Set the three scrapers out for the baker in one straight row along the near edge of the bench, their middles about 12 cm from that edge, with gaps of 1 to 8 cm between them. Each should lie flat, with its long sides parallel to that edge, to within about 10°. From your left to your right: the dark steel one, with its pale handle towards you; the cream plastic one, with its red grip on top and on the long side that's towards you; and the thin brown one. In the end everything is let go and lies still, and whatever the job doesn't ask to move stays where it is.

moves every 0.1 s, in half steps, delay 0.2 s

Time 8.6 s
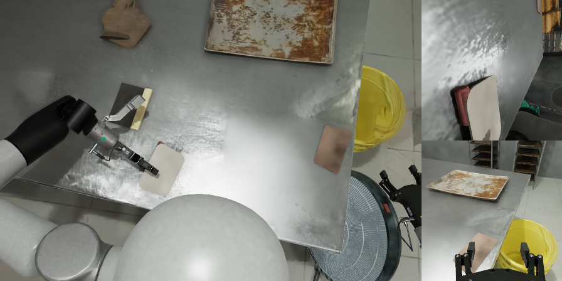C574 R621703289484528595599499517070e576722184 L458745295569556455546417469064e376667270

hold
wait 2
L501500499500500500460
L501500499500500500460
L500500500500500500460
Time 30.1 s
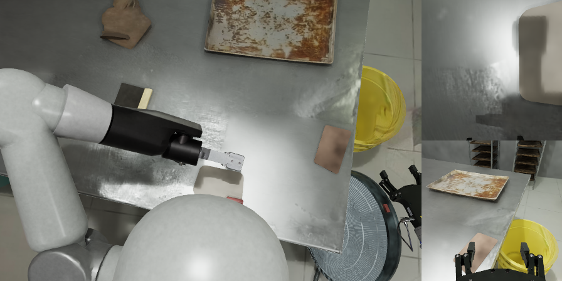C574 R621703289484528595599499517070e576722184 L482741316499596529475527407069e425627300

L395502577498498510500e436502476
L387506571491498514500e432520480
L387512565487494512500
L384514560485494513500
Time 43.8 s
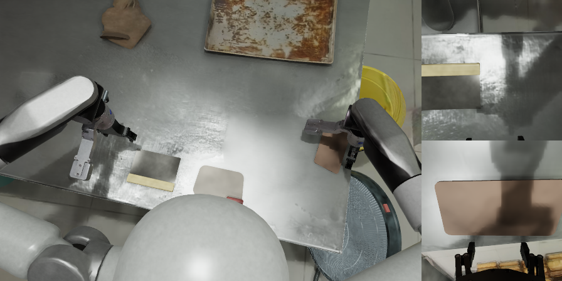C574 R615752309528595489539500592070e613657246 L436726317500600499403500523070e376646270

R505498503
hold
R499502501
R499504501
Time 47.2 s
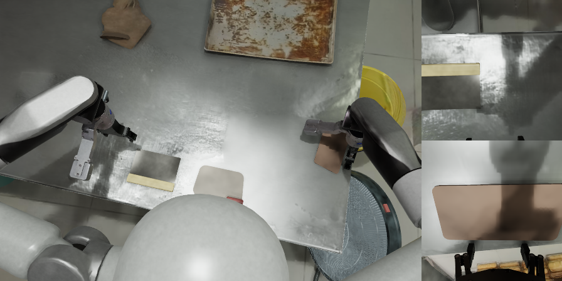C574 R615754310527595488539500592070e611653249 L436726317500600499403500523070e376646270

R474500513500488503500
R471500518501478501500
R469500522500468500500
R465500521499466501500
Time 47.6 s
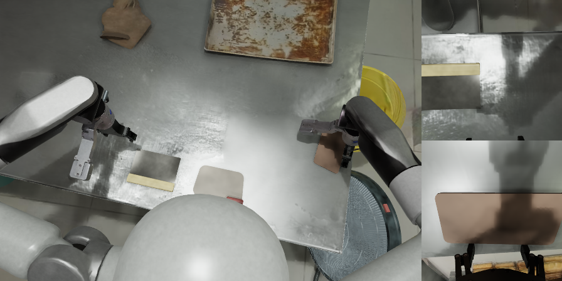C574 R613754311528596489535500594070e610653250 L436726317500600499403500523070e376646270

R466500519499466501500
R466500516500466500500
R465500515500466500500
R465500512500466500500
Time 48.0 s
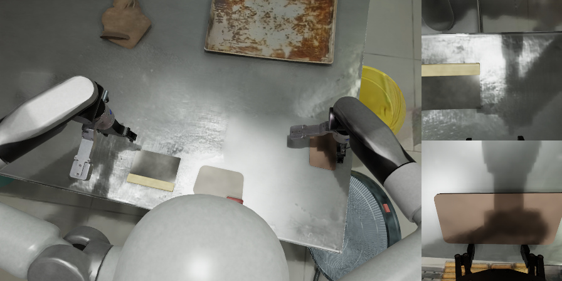C574 R606754316529596497509500600070e608651252 L436726317500600499403500523070e376646270

R464500511500466500500
R463500506499466501500
R461500505499466501500
R463500503500468500500
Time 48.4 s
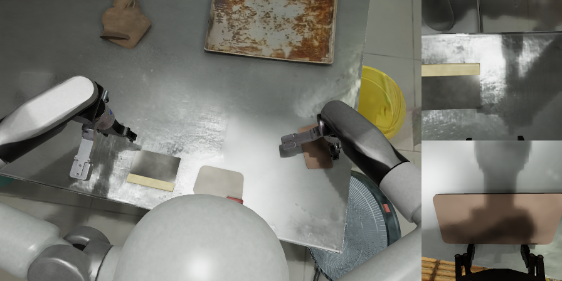C574 R600754319530595504487500599070e607650253 L436726317500600499403500523070e376646270

R462500502500466500500
R462500499499466501500e504508496
R460500498499466501500e506510495
R462502493499468501500
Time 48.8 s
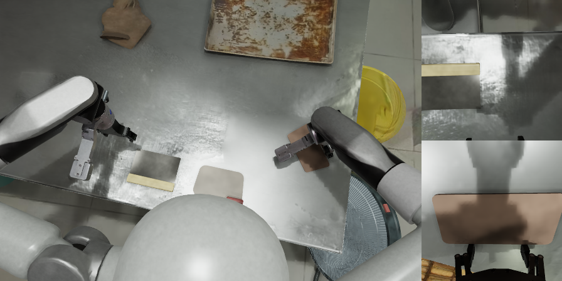C574 R592754321527595512460500592070e607649253 L436726317500600499403500523070e376646270

R462500493500468500500
R464500489500468500500
R465500488499468501500
R468500485499468501500e512512484
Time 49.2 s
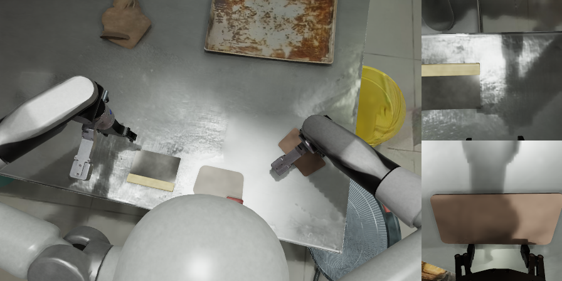C574 R585754320524595518439500579070e608649252 L436726317500600499403500523070e376646270

R468500483500466500500e515516481
R466502480499468501500
R466500480499468501500
R470500478500468500500
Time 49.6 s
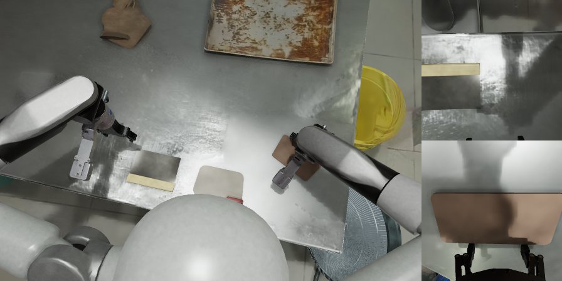C574 R578754318519595523421500561070e610650250 L436726317500600499403500523070e376646270

R473500476500468500500e515512478
R475500469499474501500e517518474
R477502465499480501500
R480500462500490500500
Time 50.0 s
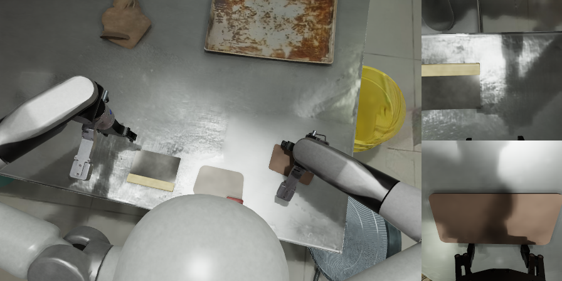C574 R572754314513595527409501541070e612650247 L436726317500600499403500523070e376646270

R483500456
R484500455
R486500457e513514478
R486500457496500501500e513516478
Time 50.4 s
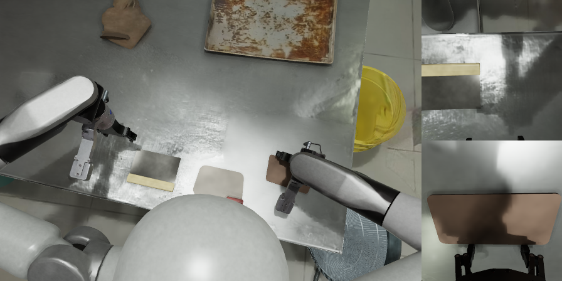C574 R568754306511595528406500535070e614652243 L436726317500600499403500523070e376646270

R484502455496500504500
R483500456496498504500
R486500457496498501500
R482500462496486501500
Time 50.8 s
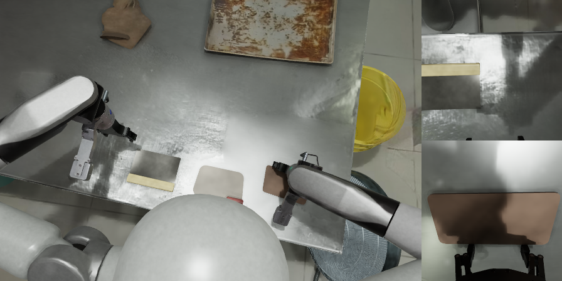C574 R565754298509596526406500534070e616654240 L436726317500600499403500523070e376646270

R478500469494474502500
R485500471493484501500
R493500471493496501500
R497500481
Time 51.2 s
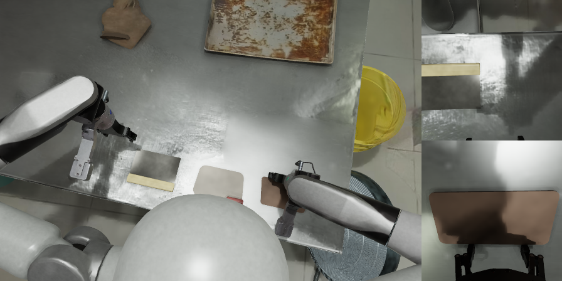C574 R561754291506597524403500524070e617654237 L436726317500600499403500523070e376646270

R501500492
hold
hold
hold
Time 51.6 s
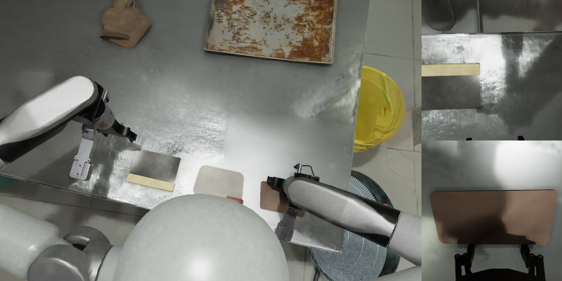C574 R560754288505598521402500522070e617654237 L436726317500600499403500523070e376646270

R501498499
R501496501
R502486506
R502478509
R500458516
R502446517
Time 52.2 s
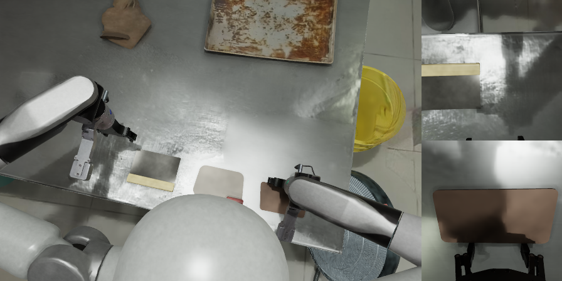C574 R560753287505598520403501522070e617653236 L436726317500600499403500523070e376646270

R502432520
R500424516
R499428514
R499438511
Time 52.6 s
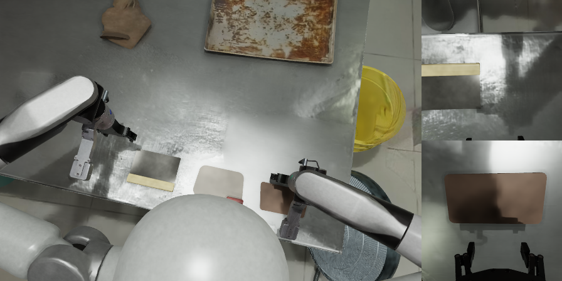C574 R561744289505598519403501522070e618650234 L436726317500600499403500523070e376646270

R499464508
R499486508
R498496504
R500496503
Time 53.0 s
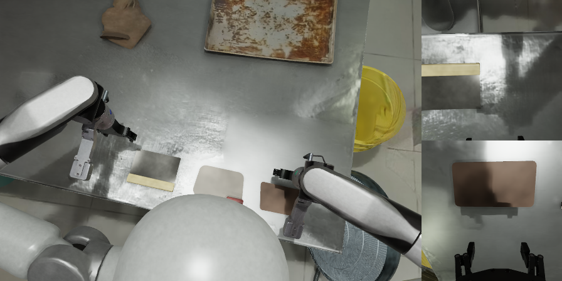C574 R561733290505598520403500522070e618647231 L436726317500600499403500523070e376646270

hold
hold
hold
hold
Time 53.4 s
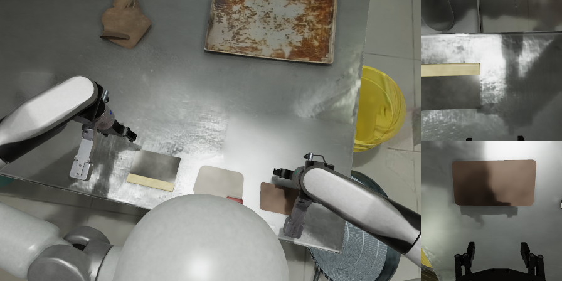C574 R561732290505598521403500522070e618647230 L436726317500600499403500523070e376646270

hold
hold
hold
hold
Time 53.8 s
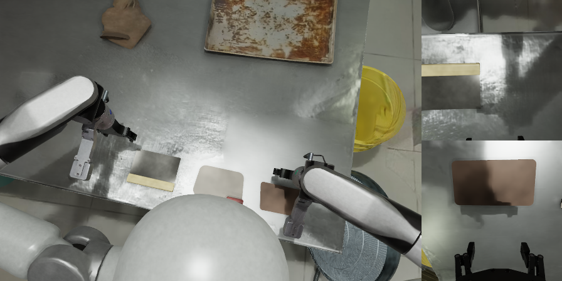C574 R561732290505598521403500522070e618647230 L436726317500600499403500523070e376646270

hold
hold
hold
hold
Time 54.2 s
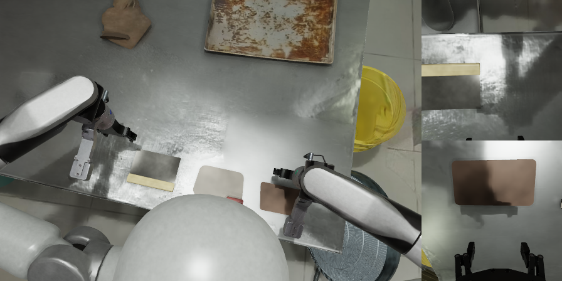C574 R561732290505598521403500522070e618647230 L436726317500600499403500523070e376646270

hold
hold
hold
hold
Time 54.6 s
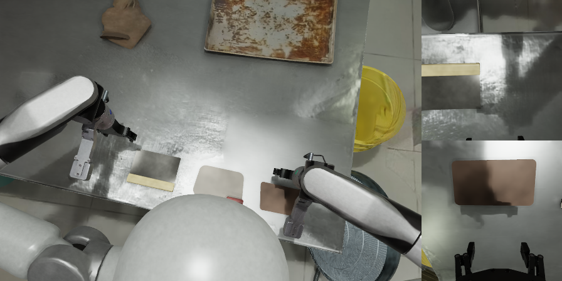C574 R561732290505598521403500522070e618647230 L436726317500600499403500523070e376646270

done
